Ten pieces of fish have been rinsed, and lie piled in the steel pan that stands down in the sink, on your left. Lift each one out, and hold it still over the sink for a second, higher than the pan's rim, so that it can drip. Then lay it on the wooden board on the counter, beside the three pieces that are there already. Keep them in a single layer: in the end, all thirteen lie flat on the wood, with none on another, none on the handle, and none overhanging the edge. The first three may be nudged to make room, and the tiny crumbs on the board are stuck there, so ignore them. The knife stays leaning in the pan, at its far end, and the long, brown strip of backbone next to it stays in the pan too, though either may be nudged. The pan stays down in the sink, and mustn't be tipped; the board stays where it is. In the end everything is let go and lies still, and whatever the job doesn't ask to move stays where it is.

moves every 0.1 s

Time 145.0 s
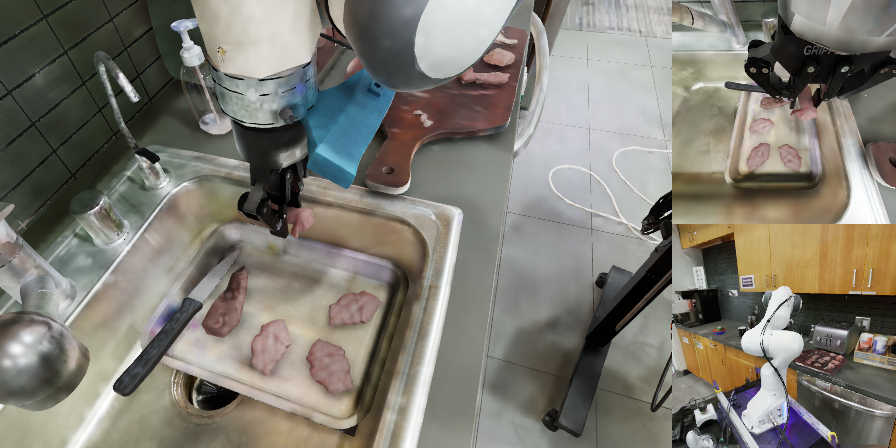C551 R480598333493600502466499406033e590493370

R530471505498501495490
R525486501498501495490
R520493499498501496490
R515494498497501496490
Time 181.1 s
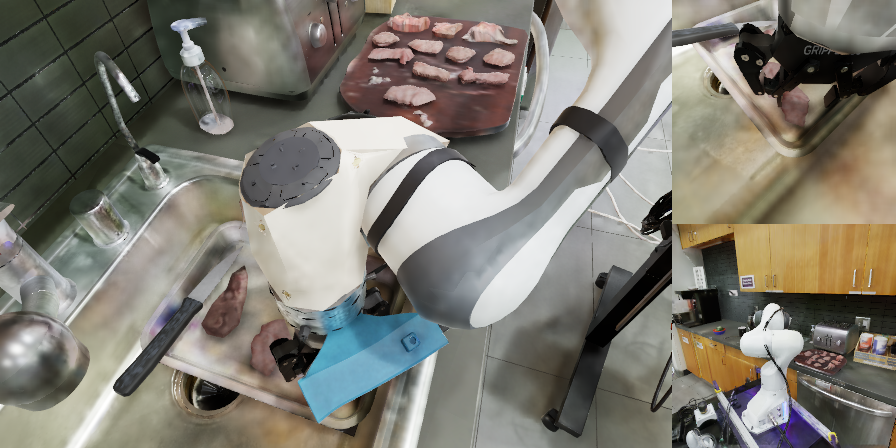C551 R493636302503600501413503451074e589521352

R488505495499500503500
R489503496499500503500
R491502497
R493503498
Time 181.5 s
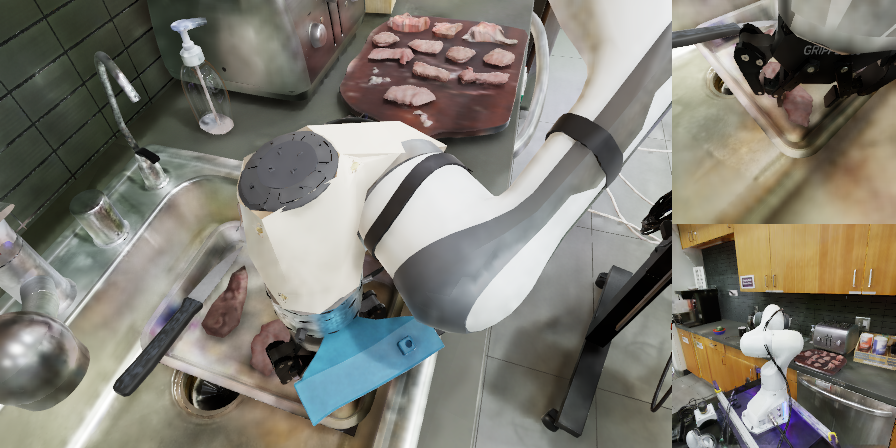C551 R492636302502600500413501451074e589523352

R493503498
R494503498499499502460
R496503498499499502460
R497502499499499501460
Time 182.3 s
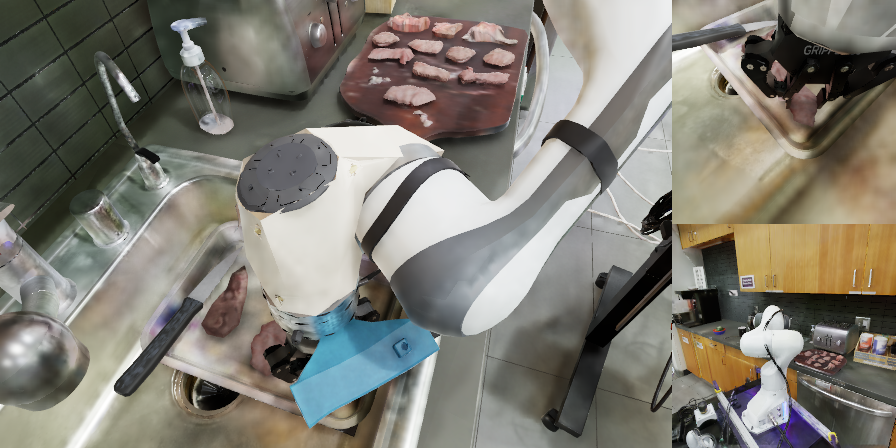C551 R490636301500600499413500451047e589524352

R501501501500500500460
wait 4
R501489501
R501477501
R502457503500497500490
R504439507500495499490
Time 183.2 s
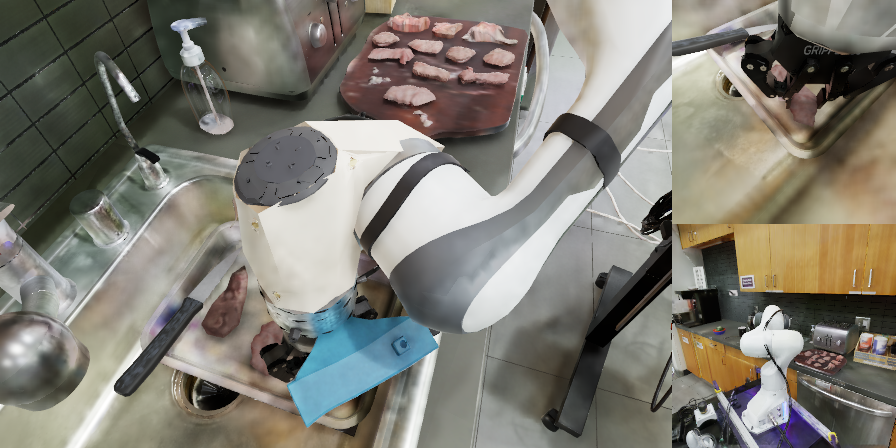C551 R489633301498600499414498450047e589521353

R510426519501491499490
R516421531501488498490
R520440530501490497490
R527446539501489496490
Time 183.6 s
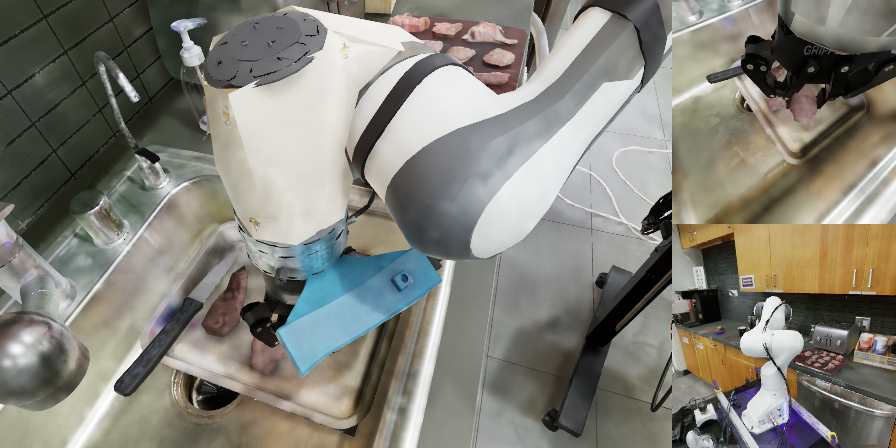C551 R487615306497600498419496442047e590506356

R532450545501487496490
R535449551501485497490
R535444555501484498490
R535443553501485498490
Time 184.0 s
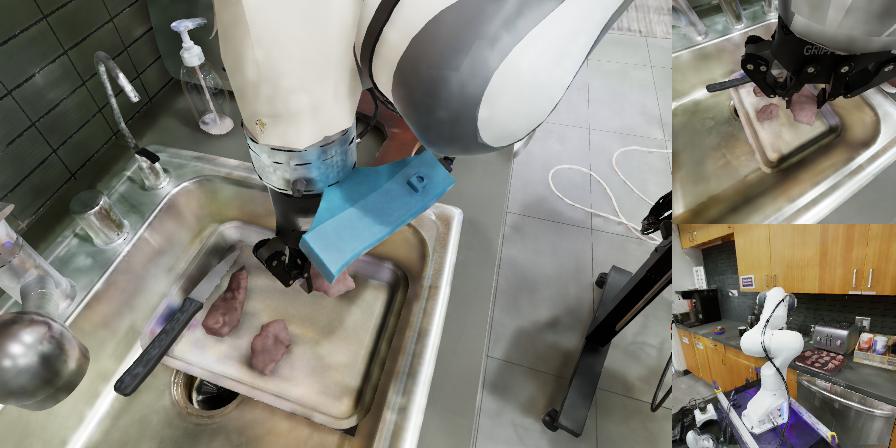C551 R491604319499600498427498432047e593492364

R534445550501485499490
R530459534501489499490
R526473520501493499490
R521485508501496499490
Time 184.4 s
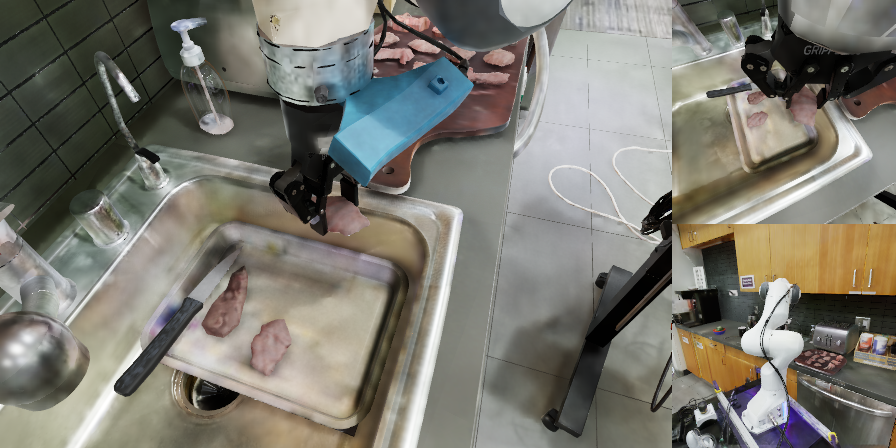C551 R495594329500600498434499425047e597481370

R517491502
R513492500
R510491502
R507490503
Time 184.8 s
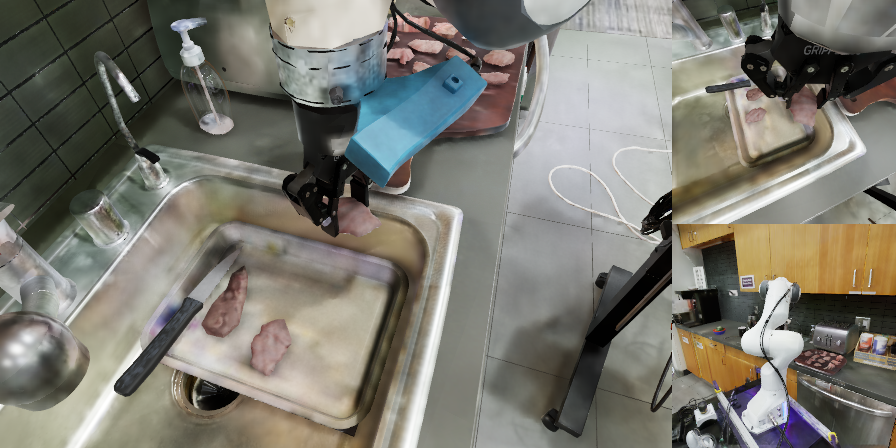C551 R498594329501600498435499424047e599479370

R504491504
R502494503
R501498502
hold
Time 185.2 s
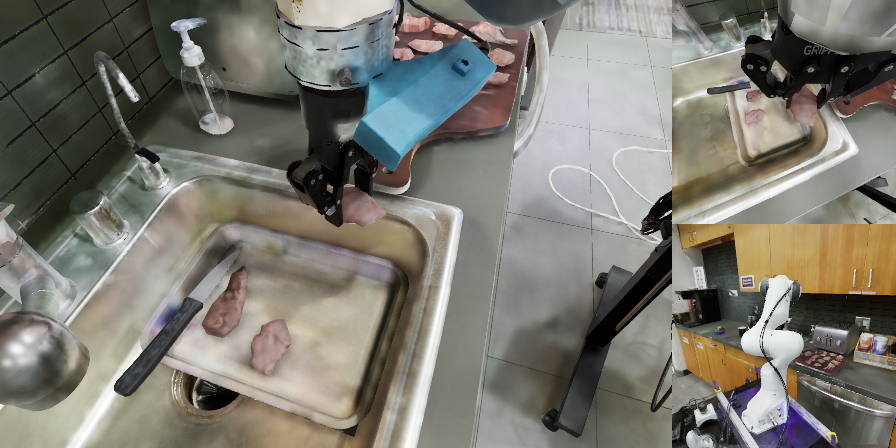C551 R499591330500600499435499424047e600477371

R499503499
R499503499
R498502499
R498502499
R498502499
R498502499
R498502499
R498502499
R498502499
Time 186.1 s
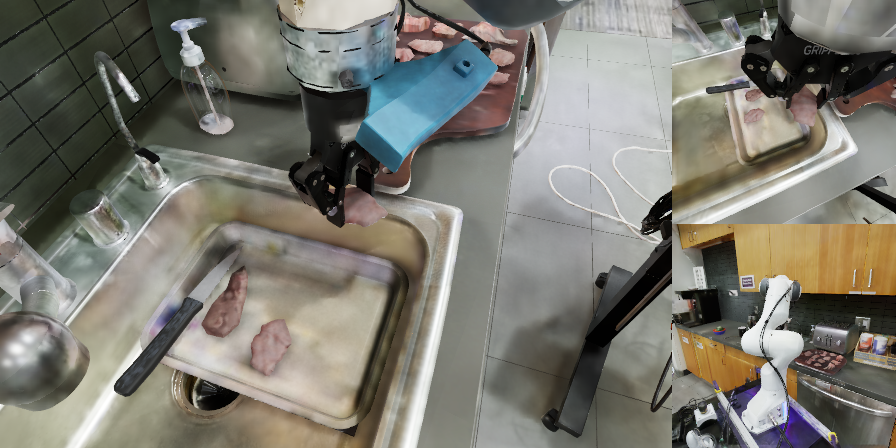C551 R499592330500600499436500424047e600477371

R497501499
R497501499
R497500499
R497500499
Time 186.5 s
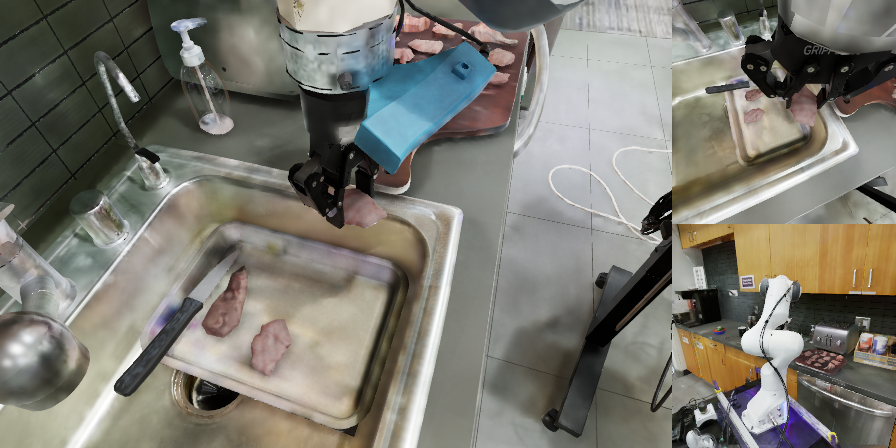C551 R499592330500600499435499424047e600477371

R498500499
hold
hold
hold
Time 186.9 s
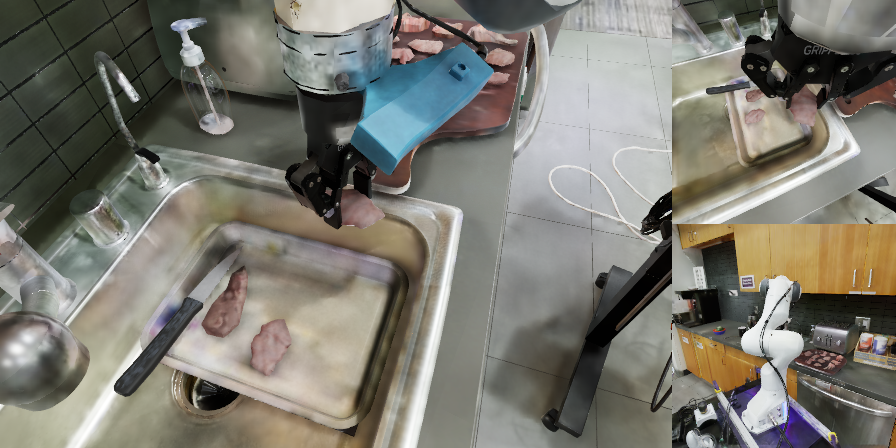C551 R498592330500600499435499424047e600477371

hold
R510498511501497500490
R520497523501495500490
R525496528501494500490
R533493537500491500490
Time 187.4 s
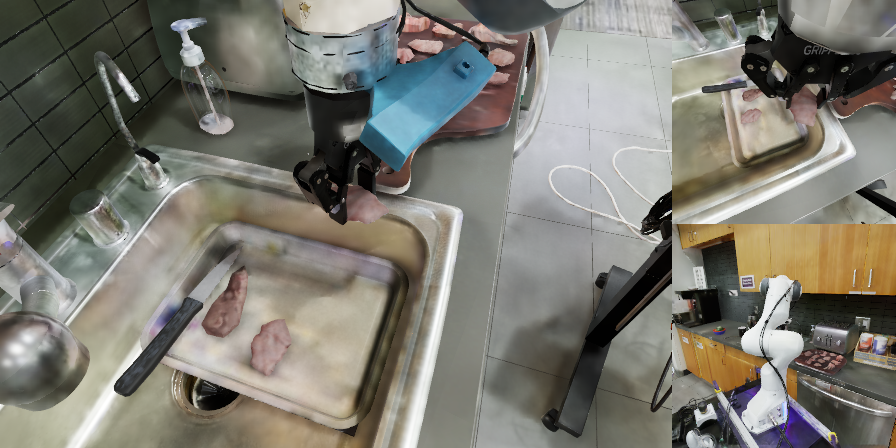C551 R500593333500600500437500423047e601476373

R538489542500490500490
R543487545500489500490
R538488534500491500490
R540488534499491500490
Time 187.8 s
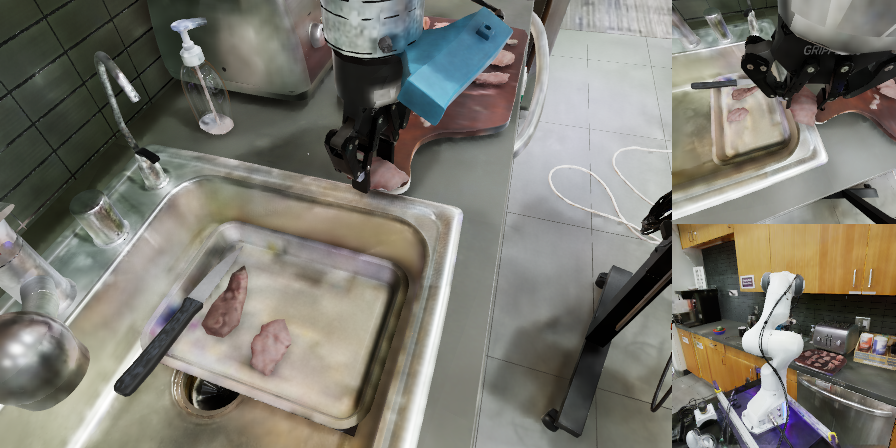C551 R507592344501600500442501418047e606469377

R541488534499490500490
R544489538499489500490
R537490531499492500490
R538489532499492500490
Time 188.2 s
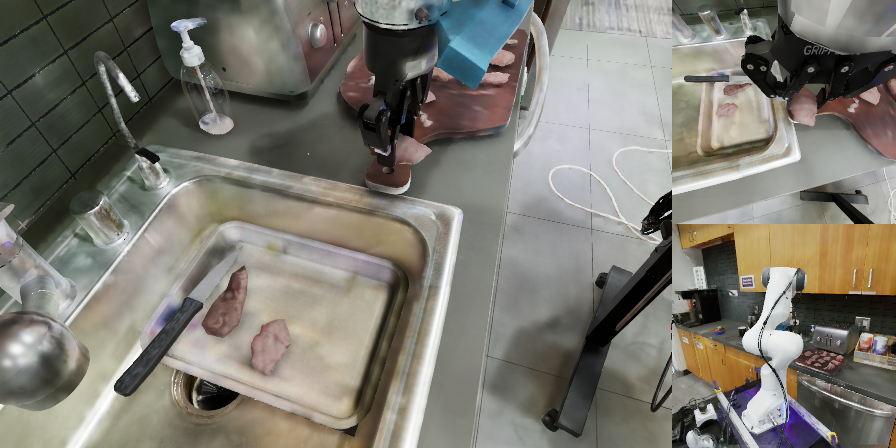C551 R514591354501600501449501414047e611464381

R540489533499491500490
R543489536498490500490
R537490529498492500490
R538489531498492500490
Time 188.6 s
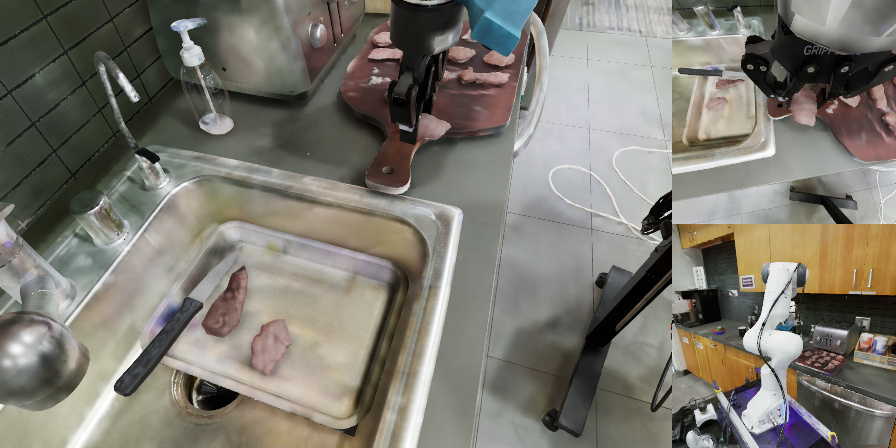C551 R522590363501600502455503411047e617459384

R539489531498492500490
R543489534497491500490
R536490527497493500490
R537490529497493500490
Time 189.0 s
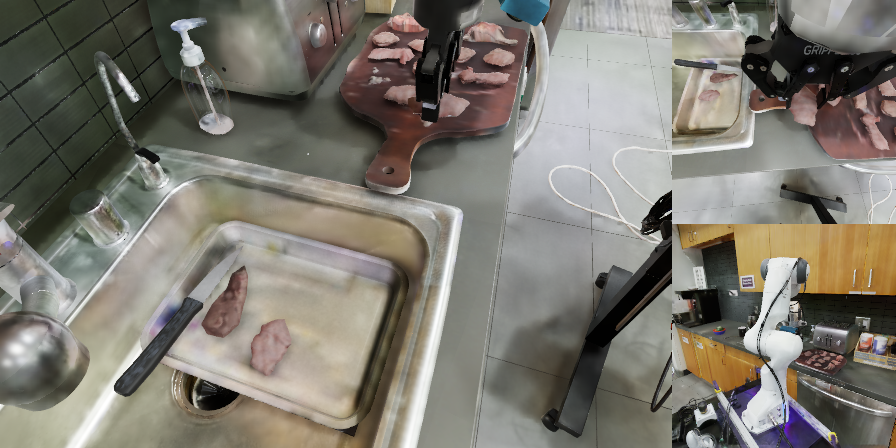C551 R529589372502600502462503408047e623455386

R539490530498492501490
R542491534498491501490
R536491527498493501490
R535500527498493501490
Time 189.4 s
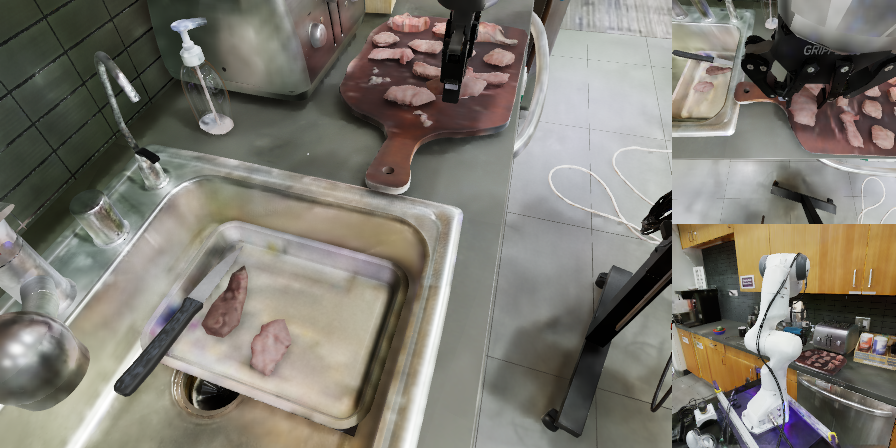C551 R536588381502600503468503405047e629452387

R532507525498493501490
R531512524498493501490
R525509519498495501490
R519510514498496501490
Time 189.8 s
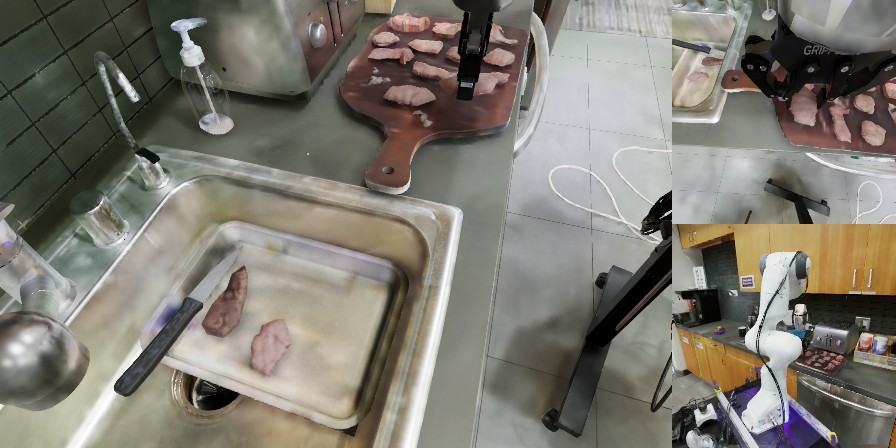C551 R542592386502600502474503404046e631452388

R514510509498497501490
R512512507
R510513507
R509513507
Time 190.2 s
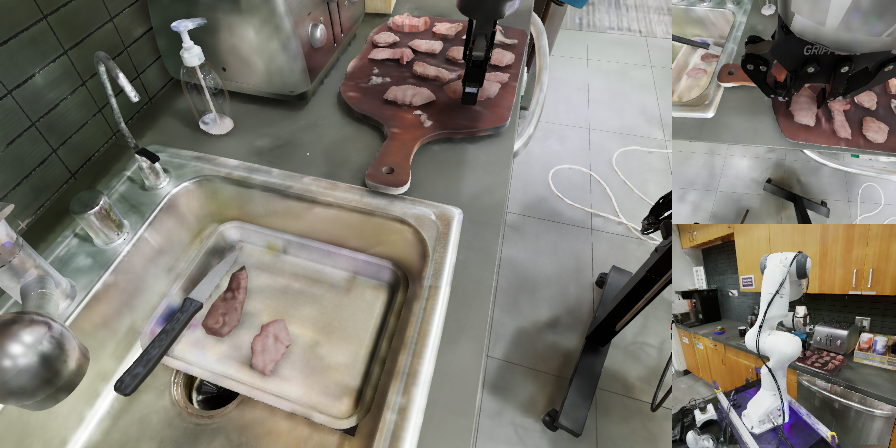C551 R544595387502600502475502403046e630452389

R508512507
R507512507
R506511507
R506511508
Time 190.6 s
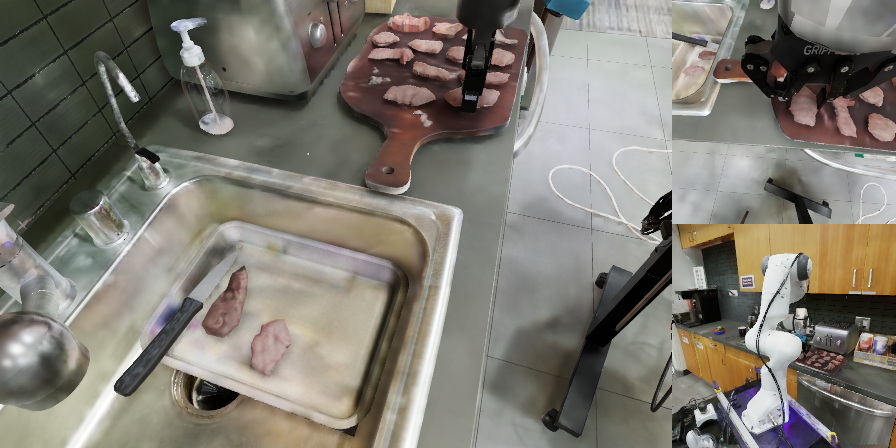C551 R544598387502600501474502403046e628453390

R506508508
R506505508
R506503508
R505501507
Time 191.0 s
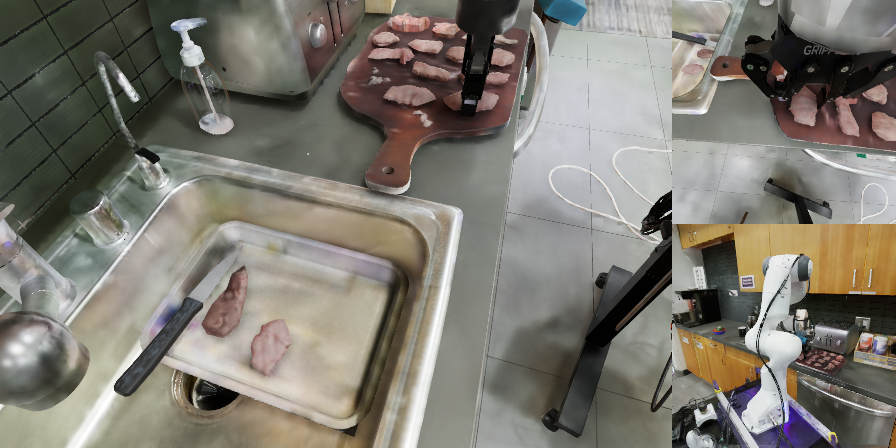C551 R544600388502600501475501403046e627454390

R505500507
R504500504
R503499502
R502498500
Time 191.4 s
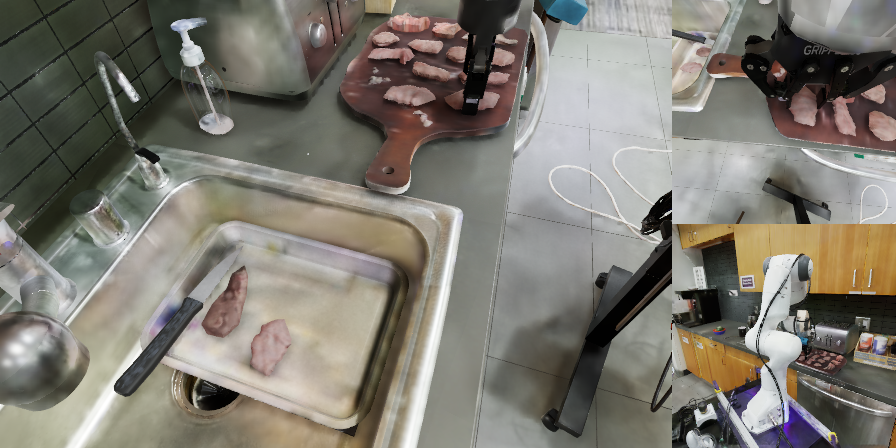C551 R545601389502600501476501403046e627454390

R501497500
R501497500
R501497500
R501497500
R501498499
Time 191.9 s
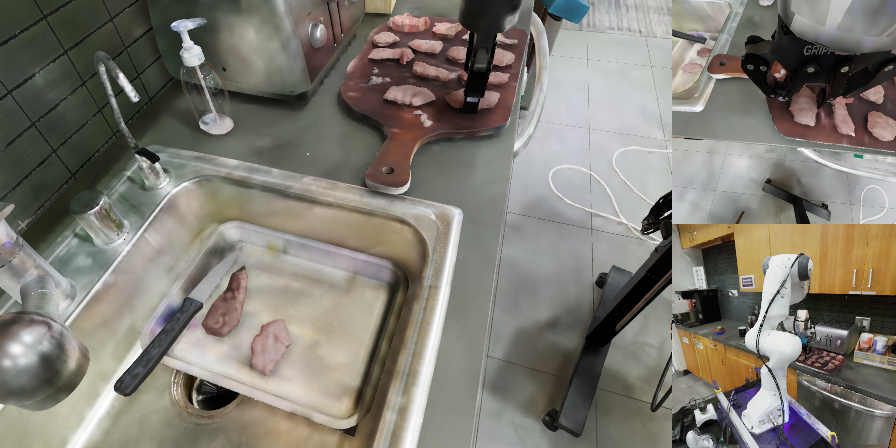C551 R545600389501600501476501403046e627453390

hold
hold
hold
hold
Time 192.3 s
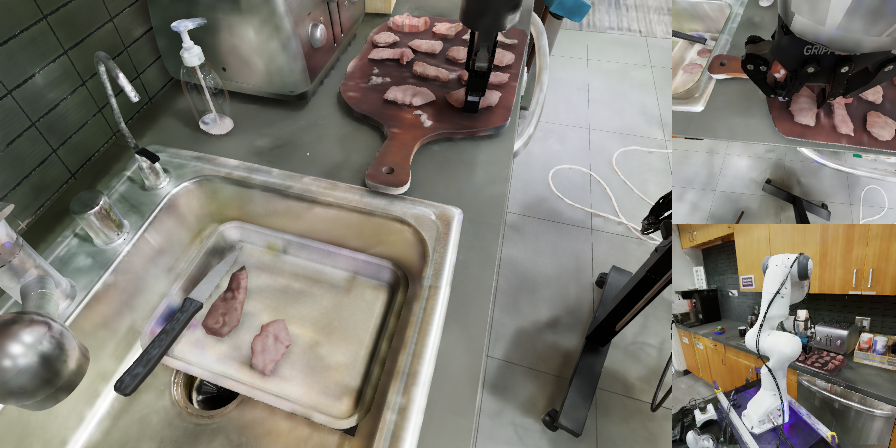C551 R545600389501600501476501403046e628453390

R500500499500500500515
R500500499500500500515
R500500499500500500515
R500500499500500500509
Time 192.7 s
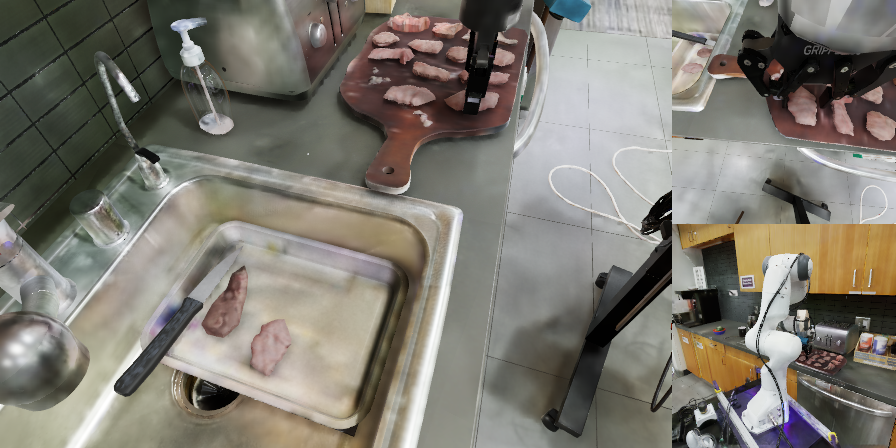C551 R545600389501600501476501403061e628453390

hold
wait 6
R500485499
R499470498
R490457487499494501500
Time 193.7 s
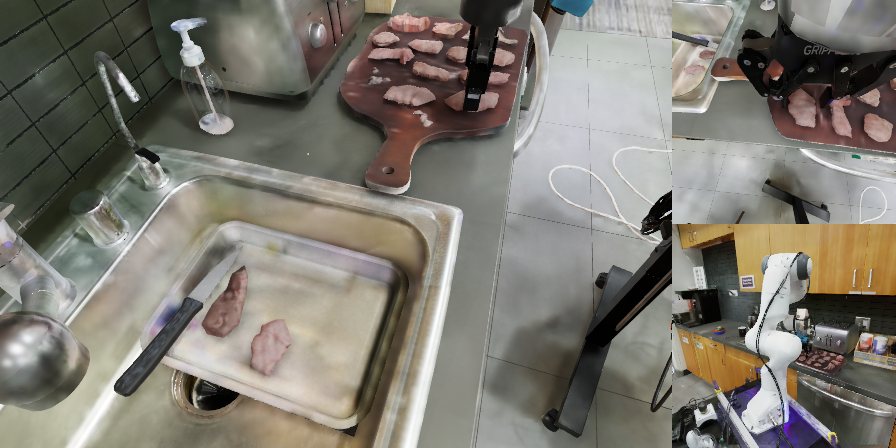C551 R545597389500600502477502403061e630452389

R482450476498487503500
R474463467497484503513
R470479462497483503513
R468495461497484502510
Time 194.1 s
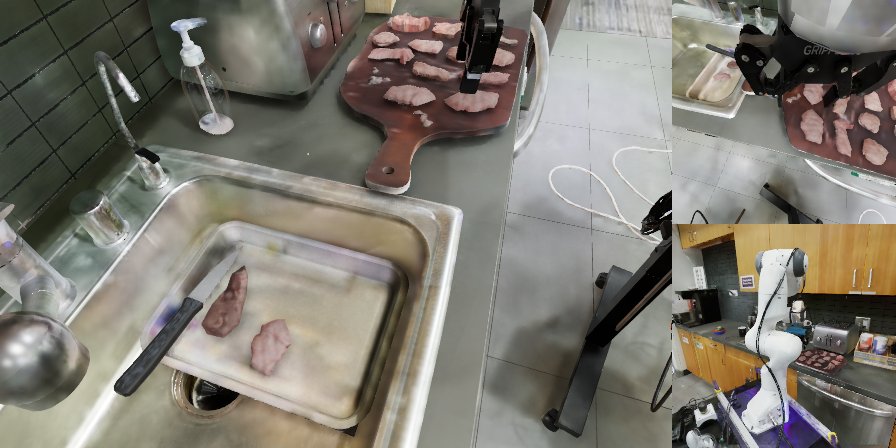C551 R538585380495600501492501400074e635450387

R466505461496485501500
R463510461496485501500
R460512462496485502500
R457513462496484502500
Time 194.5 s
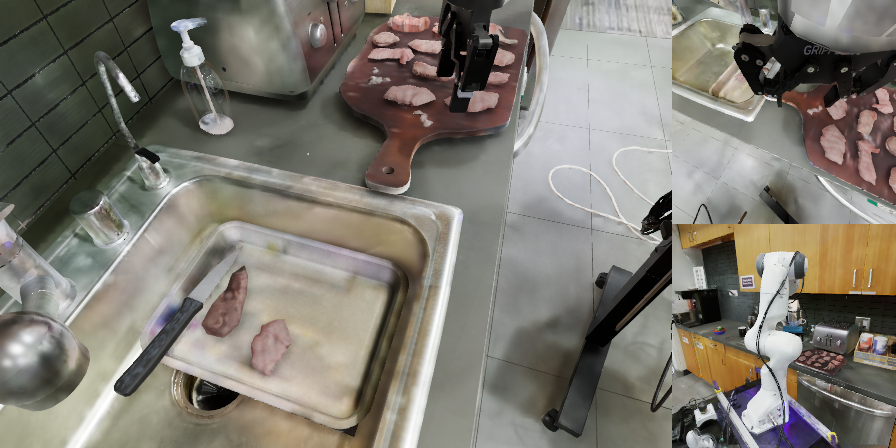C551 R531584369492600498507499400074e630452386

R455513462497484503500
R454513463497484503500
R454513462498484504500
R454513462497484504500
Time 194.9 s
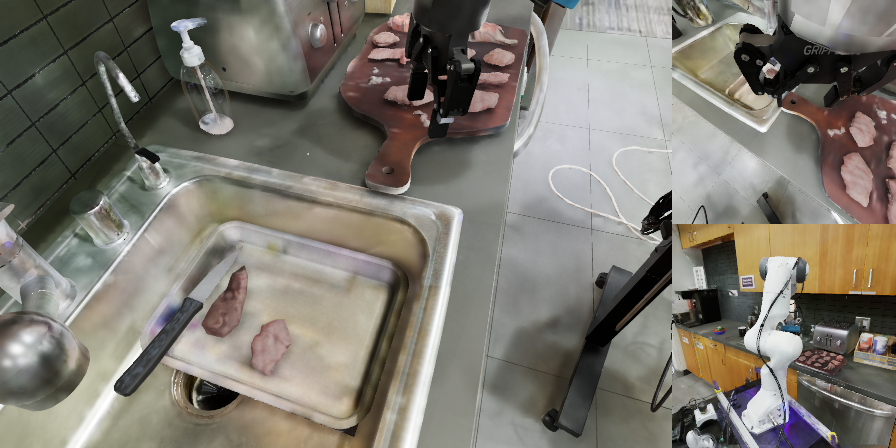C551 R521585358489599495523498403074e623456385

R454514462497484504500
R454514462497484504500
R453514462498484504500
R454514462498484504500
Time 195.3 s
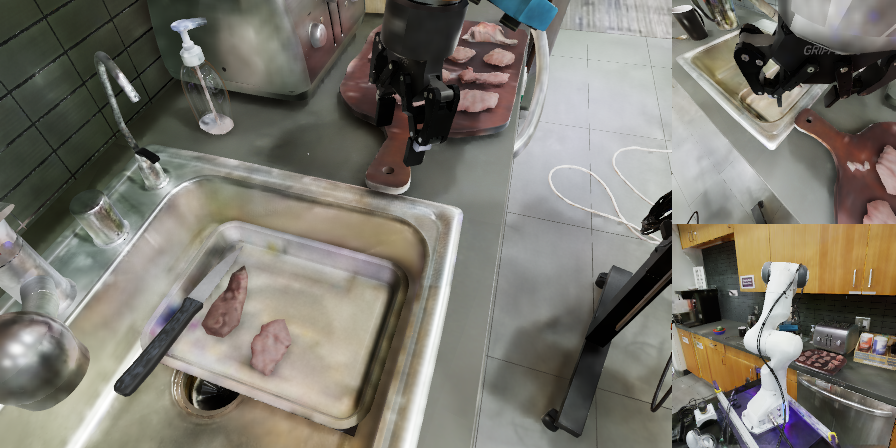C551 R512586347486599492538498407074e616460384

R454515461497484504500
R454515461497484504500
R454516462497484503500
R454519463498484503500
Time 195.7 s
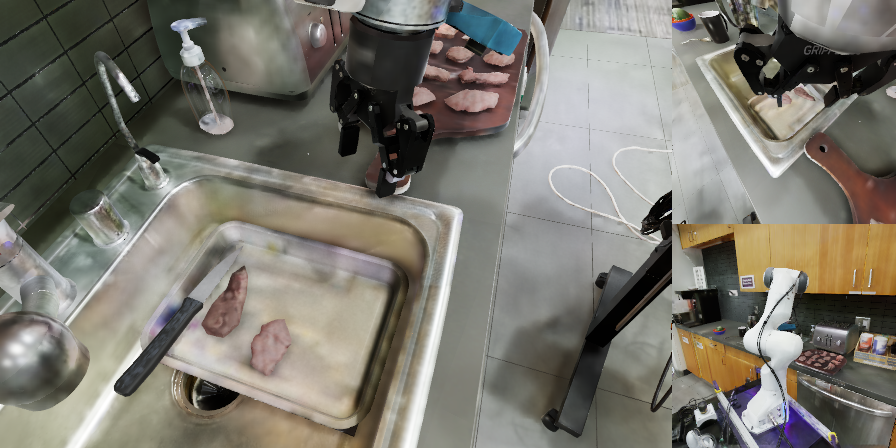C551 R502587336483598488552498415074e608467382

R454523464498483503500
R456526465498484503500
R457532467498484502500
R458537470498484502500
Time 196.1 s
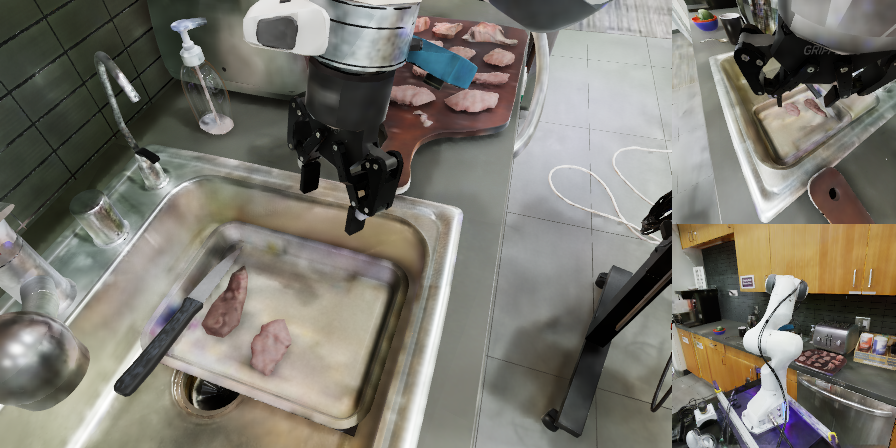C551 R493590327481597484564500423074e601474381

R459540472499484502500
R460545475499484503500
R463547479499485502500
R467545483498487502500
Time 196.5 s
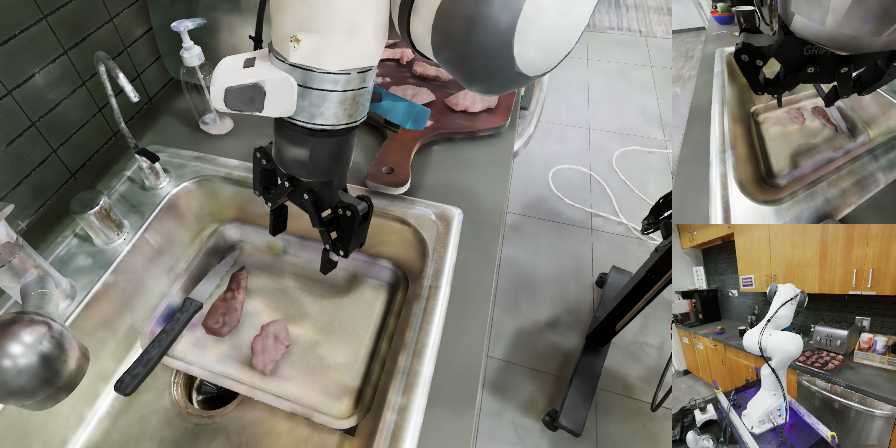C551 R484600318481596480576502435074e592487378

R471542487498489502500
R476537491499491501500
R479532493499492501500
R483527494499494501500
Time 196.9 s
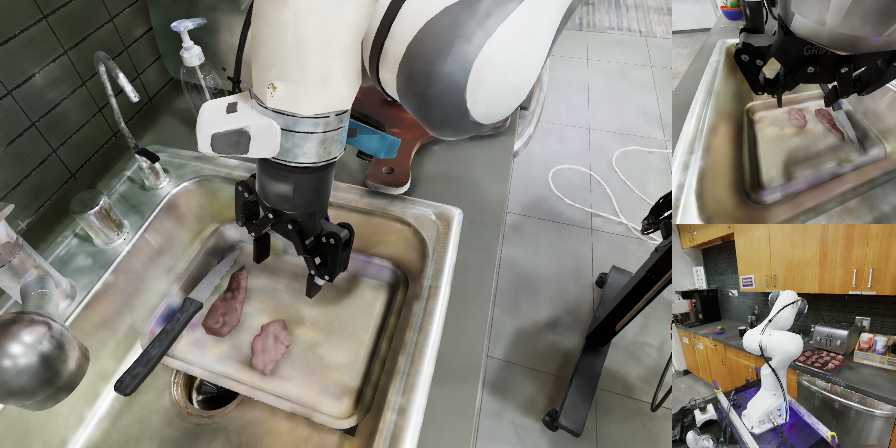C551 R479607316481595477582503442074e588496378

R486524495499495501500
R488522496500496500500
R489521497500496500500
R490521497500496500500
